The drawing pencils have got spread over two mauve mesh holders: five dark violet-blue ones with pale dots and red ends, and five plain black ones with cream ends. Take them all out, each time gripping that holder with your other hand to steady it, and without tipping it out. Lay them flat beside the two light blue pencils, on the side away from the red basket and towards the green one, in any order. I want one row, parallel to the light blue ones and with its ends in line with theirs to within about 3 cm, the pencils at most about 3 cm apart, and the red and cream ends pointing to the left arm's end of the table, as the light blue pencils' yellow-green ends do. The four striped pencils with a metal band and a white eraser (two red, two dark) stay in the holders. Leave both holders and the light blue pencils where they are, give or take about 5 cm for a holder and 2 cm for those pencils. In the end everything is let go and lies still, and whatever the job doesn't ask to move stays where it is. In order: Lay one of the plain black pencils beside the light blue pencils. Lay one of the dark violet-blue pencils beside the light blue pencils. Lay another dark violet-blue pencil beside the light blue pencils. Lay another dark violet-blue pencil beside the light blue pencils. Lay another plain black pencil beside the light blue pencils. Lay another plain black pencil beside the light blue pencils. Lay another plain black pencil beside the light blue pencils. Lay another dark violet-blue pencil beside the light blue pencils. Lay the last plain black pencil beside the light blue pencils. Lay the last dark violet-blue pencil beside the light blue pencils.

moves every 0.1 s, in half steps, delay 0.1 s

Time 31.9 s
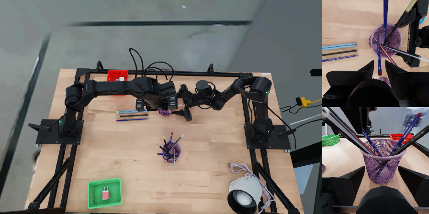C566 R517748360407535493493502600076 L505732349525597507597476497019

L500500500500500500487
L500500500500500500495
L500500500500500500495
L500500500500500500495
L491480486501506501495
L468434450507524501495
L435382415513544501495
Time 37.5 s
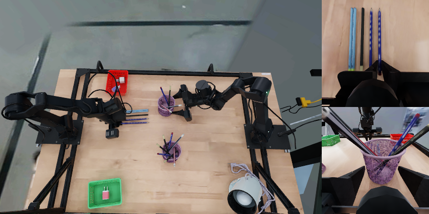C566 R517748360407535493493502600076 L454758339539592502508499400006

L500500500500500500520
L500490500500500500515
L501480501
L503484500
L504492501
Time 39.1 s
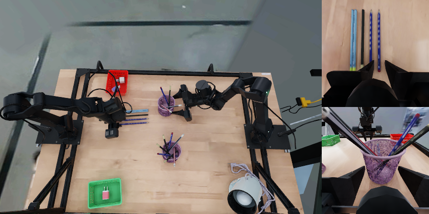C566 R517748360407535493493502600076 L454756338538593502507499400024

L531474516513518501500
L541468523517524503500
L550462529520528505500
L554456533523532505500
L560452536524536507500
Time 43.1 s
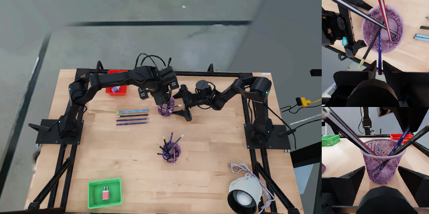C566 R517748360407535493493502600076 L506731374527592529408533480009

L500502500500500500495
L500502500500500500495
L500500500500500500495
hold
L486478514500500497495
L450422549501498493495
L402360581501494487495
L367328589503494483495
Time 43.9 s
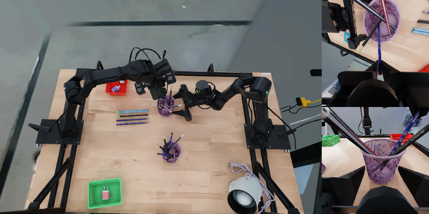C566 R517748360407535493493503600076 L500722381529591529409536479006

L363344565504494484495
L402396533504496490495
L456456511
L492492500
hold
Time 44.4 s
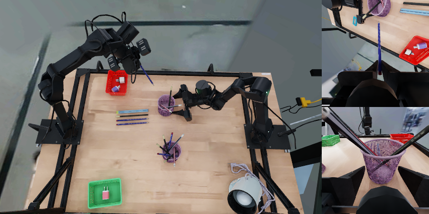C566 R517748360407535493493503600076 L478695393536587533414545476006

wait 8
L501502499
L501504493497498497495
L503510486494494494495
L505514477491488494495
L507520470489484492495
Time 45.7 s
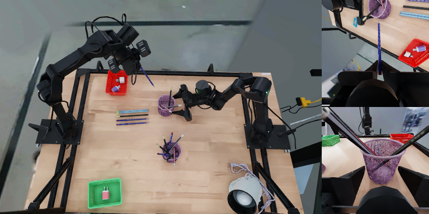C566 R517748360407535493493503600076 L478696390537587531415546472006

L505524463486482492495
L505530457483480489495
L503534450480476489495
L502538446480474489495
L498542442477472489495
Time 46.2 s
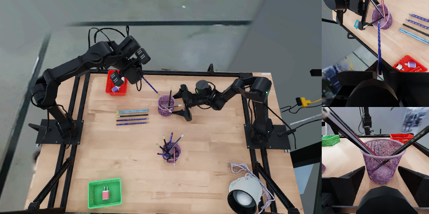C566 R517748360407535493493503600076 L479703380539588526426547452006

L495546439476470491495
L492548436474468489495
L488550435474468489495
L483554434473466491495
L479556435473466493495
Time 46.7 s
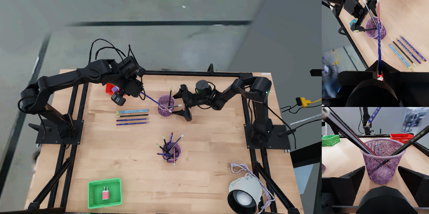C566 R517748360407535493493503600076 L476715364540590519447539425006

L476556435473466493495
L475556437473466493495
L471556441474466495495
L468554444476468496495
L467552448477470498495
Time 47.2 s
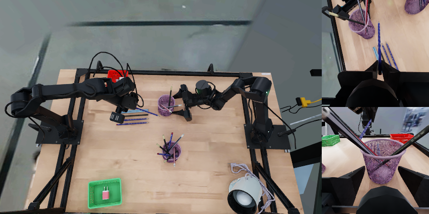C566 R517748360407535493493503600076 L469728349539591511474523406006

L467550451477472498495
L467548457480474498495
L470544462482474499495
L473538468484478499495
L475530474487482499495
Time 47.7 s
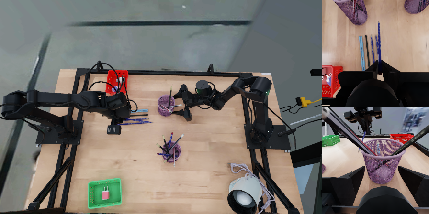C566 R517748360407535493493503600076 L461740338538592505498507400006

L478524479489486500495
L484518485492490500495
L493510490497494500495
L497504494
hold
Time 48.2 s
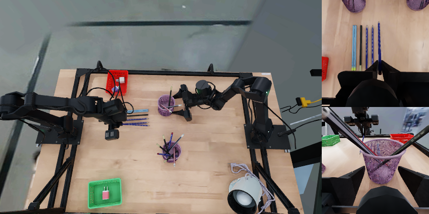C566 R517748360407535493493503600076 L457745333538592503507500400006

hold
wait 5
L500518500
L494558500
L486586500
L482574499
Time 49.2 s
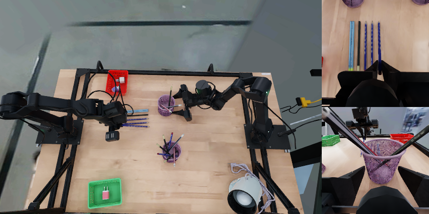C566 R517748360407535493493503600076 L456751333539592503508500400006

L487536499
L496510499
hold
hold
hold
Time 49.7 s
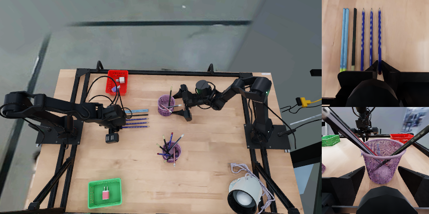C566 R517748360407535493493503600076 L455758333539592503508500400006

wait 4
L499500501499498501520
L499500501497500500520
L500490500500500500515
L503480500
L503484500
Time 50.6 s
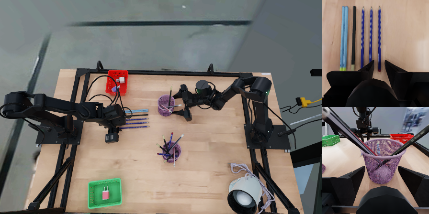C566 R517748360407535493493503600076 L454757333538593502508499400024

L501494501
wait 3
L501498501
L507494504501504499500
L514492505507510498500
L520488508510514498500
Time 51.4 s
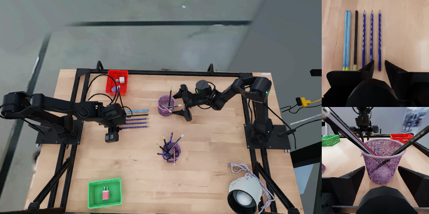C566 R517748360407535493493503600076 L455756334538592503507501400024

L523484511513518498500
L527482515516522498500
L533478518517526500500
L537476519520528500500
L541474520523532500500
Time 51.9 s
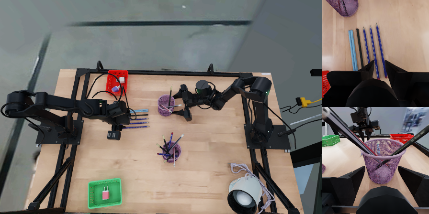C566 R517748360407535493493503600076 L461752337540591507488512401024

L544474523525534500500
L549470527527536501500
L547468529528538502500
L550468529530538504500
L553468532533540504500
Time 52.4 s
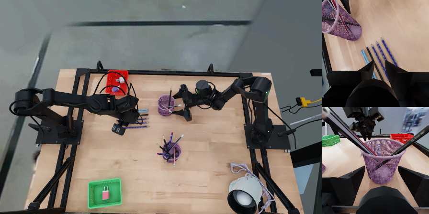C566 R517748360407535493493503600076 L473745343543589513459532415024

L554466533533542504500
L554466533534542505500
L552466533535542506500
L553468534535542506500
L552468536534540508500
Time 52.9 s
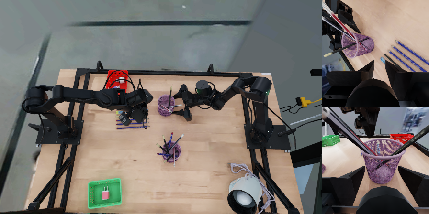C566 R517748360407535493493503600076 L486737351546586522431550447024

L550468534536540509500
L549472533534538511500
L547472532534538511500
L544474532533536512500
L542476532533534512500
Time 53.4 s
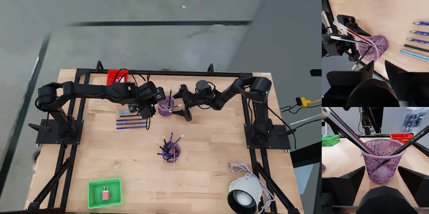C566 R517748360407535493493503600076 L498731359548583530416553489024

L540478530530532512500
L536478529528530511500
L533480526527526512500
L529484522526524511500
L527484521521522510500
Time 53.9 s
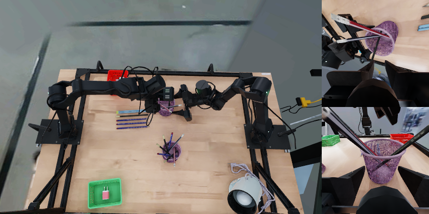C566 R517748360407535493493503600076 L507726367549579537413542524024

L523488519519520510500
L519488518517516508500
L513492513513512507500
L510494510510508504500
L506496506506504503500
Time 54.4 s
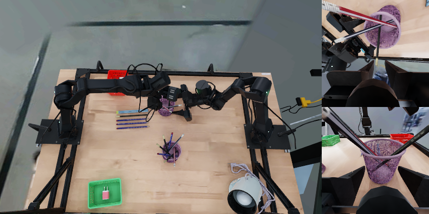C566 R517748360407535493493503600076 L512723371549577540415532542024

hold
hold
hold
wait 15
L513516507500506500500
L536546521497518500500
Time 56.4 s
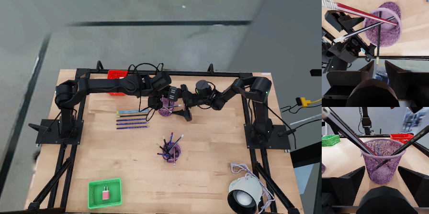C566 R517748360407535493493503600076 L513723371549577541415530544024

L541554523497522500500
L523530514500514500500
L507504501
hold
hold
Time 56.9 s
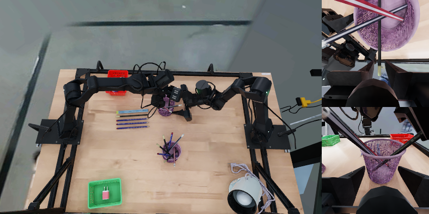C566 R517748360407535493493503600076 L518731375553578535421531552024

hold
hold
L500500500499500499476
L500500500499500499476
L500500500500500500487
L500498500500500500495
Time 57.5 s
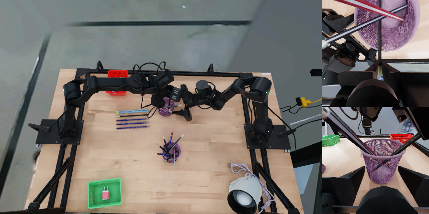C566 R517748360407535493493503600076 L518731375553577535421531552006

L500500500500500500495
L501500499500500500495
hold
L493470521498496493495
L470396574497484475495
L430310627498472453495
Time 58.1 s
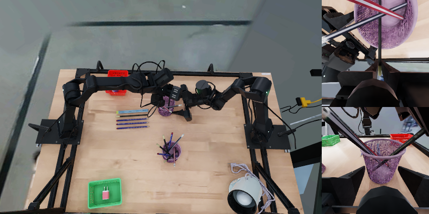C566 R517748360407535493493503600076 L517726378555576535421534550006

L394262642503468442495
L379276614508472446495
L405348567506482465495
L458436523503494486495
L492488503
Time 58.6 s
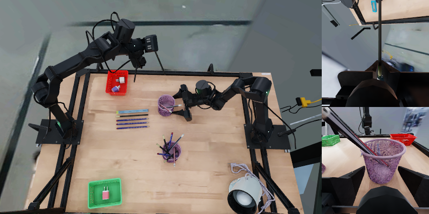C566 R517748360407535493493503600076 L496680404570550551430562535006

L501504499
hold
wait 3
L501502499
L501504493496500499495
L504512487491498497495
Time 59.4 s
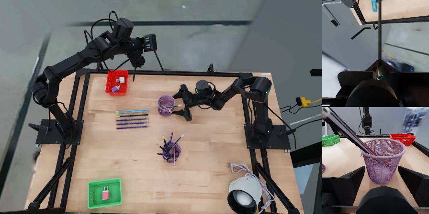C566 R517748360407535493493503600076 L495680404570550551430563535006

L504518479486496495495
L504526473480494495495
L504528467476494493495
L504534462473492493495
L503540456470490493495
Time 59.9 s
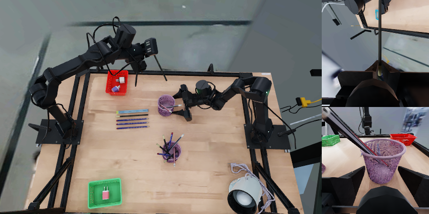C566 R517748360407535493493503600076 L496686398570555546432570521006

L502546449467488494495
L499548446465486494495
L496554443462484494495
L495554439459482494495
L490558435457480495495
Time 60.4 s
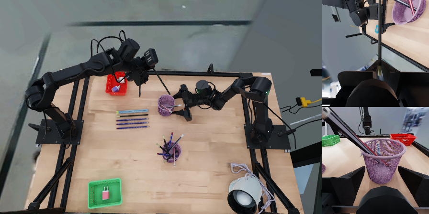C566 R517748360407535493493503600076 L496698384568564537435575491006

L487558432458480498495
L482562432458478501495
L479562430456476499495
L475564431458474501495
L472564431459472502495
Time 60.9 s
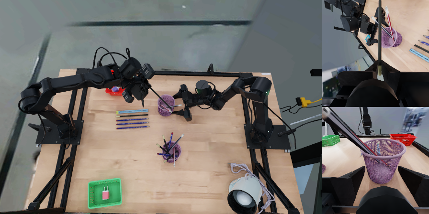C566 R517748360407535493493503600076 L491713367562574525441565452006

L468562433460470504495
L461560434461470506495
L458560437462468508495
L456558439465468508495
L454558441468468508495
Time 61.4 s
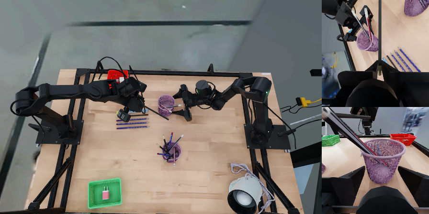C566 R517748360407535493493503600076 L482728351553584514456541420006

L452556446469468509495
L452552449472468509495
L451548453475470512495
L453544457478472512495
L453542463480472512495
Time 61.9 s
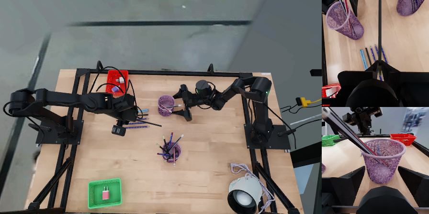C566 R517748360407535493493503600076 L470740337542590507478517404006

L456540468482472510495
L459534474486476509495
L461530477489478509495
L466526478490482507495
L471522484492484506495
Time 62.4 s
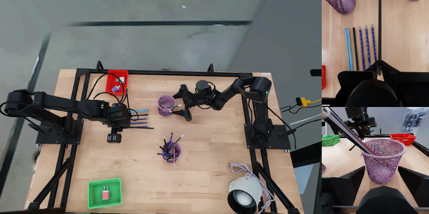C566 R517748360407535493493503600076 L459749330534594503499504400006

L476516488493486504495
L484510490494490503495
L491506494497494503495
L497502497
hold
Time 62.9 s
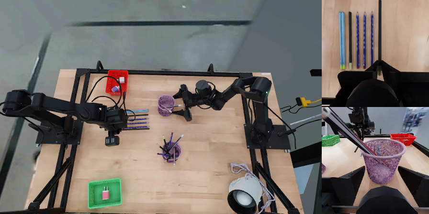C566 R517748360407535493493503600076 L455752328530595502508500400006

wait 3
L500514500
L499538499
L496546499
L497528500
L499508501
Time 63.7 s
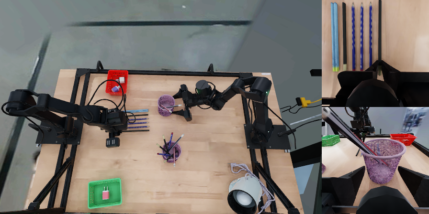C566 R517748360407535493493503600076 L454758328530595502508500400006

hold
hold
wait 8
L500500500500500500520
L500498500500500500520
L500490500500500500515
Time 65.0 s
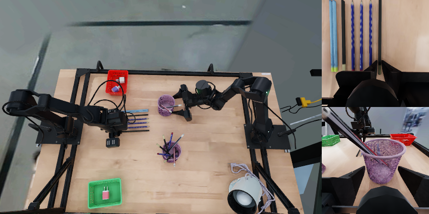C566 R517748360407535493493503600076 L454758328530595502508500400016

L501482499
L503486500
L501494501
hold
hold
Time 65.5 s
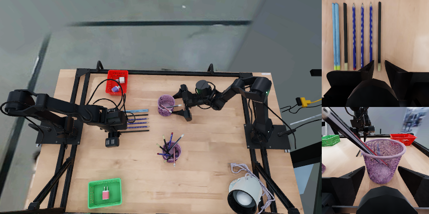C566 R517748360407535493493503600076 L454756328530595502508500400024

hold
hold
hold
R499500501500500500514
hold
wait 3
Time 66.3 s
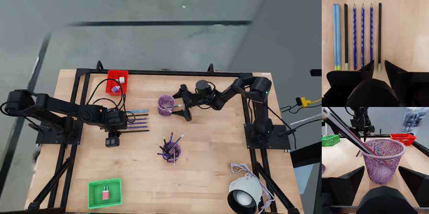C566 R517748360407535493493503600079 L454756328530595502508500400024

hold
R527500501
R554500505
R560500481500502497500
R554496458500504494500
R539496460500504494500
R526498453500500497500
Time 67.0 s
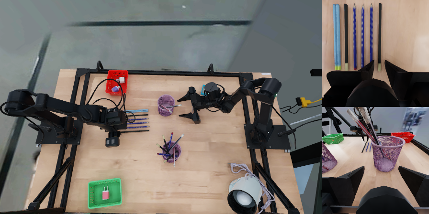C566 R528747356407537494494503600079 L454756328530595502508500400024

R519498437501496499500
R519500432500494497500
R514500433500494497500
R510500429499494499500
R506500431500494500500
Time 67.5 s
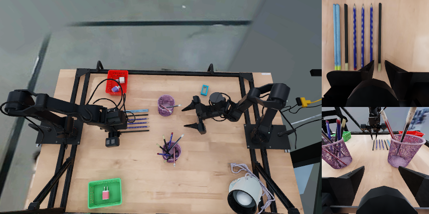C566 R532746341408539490490502600079 L454756328530595502508500400024

R504500432500494500500
R504500429500492500500
R504502432500494500500
R503502431500494500500
R502502432500496500500
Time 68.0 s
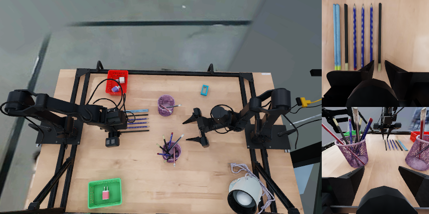C566 R533746324409539485484501599079 L454756328530595502508500400024

R502502438499496501500
R501500462
R498502470
R494502469500498503500
R494502469
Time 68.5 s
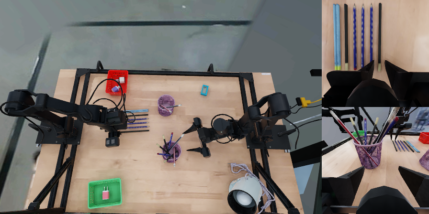C566 R533746312409539483482500598079 L454756328530595502508500400024

R494502477
R495502482500502503500
R497502486
R498500487
R497502489
